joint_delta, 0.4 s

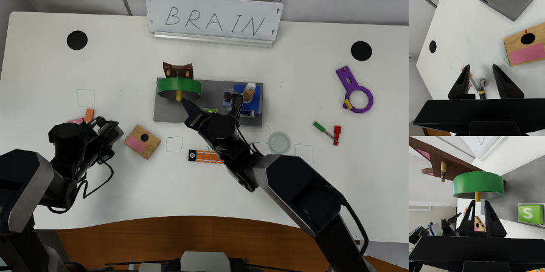R joints 44 139 -65 -57 -5 65, 423 62 88, 71 59 -38, -2 -52 -85, 23. L joints -6 117 -20 -57 -5 46, 361 273 50, 67 -18 -73, -64 -63 -44, 53. Camera 195 14 951, 17 1 -99, 3 -100 0

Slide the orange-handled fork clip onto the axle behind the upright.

R500500500500500500499 L540490441601489357501
